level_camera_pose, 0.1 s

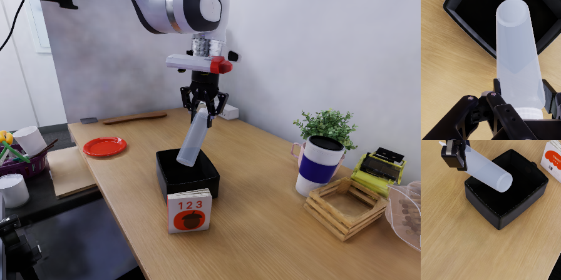R -7 220 561, -2 100 -9, -91 2 42, 48. Camera 374, 4 44 90, 100 -9 0
R498555390498600491409502542048

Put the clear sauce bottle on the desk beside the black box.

R496547388501600502409500542008
